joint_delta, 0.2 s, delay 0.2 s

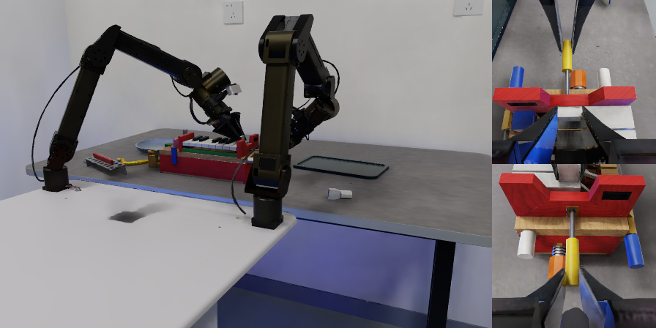R joints -3 99 66 -57 -46 -94, 309 -201 88, 2 72 -69, 100 -2 1, 12. L joints -42 114 88 -29 31 39, 306 -97 116, -1 -70 -71, -100 1 0, 20. Camera -817 -631 371, 88 40 -26, 41 -91 -1

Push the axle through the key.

R517492492520493529488 L500505505488495495480
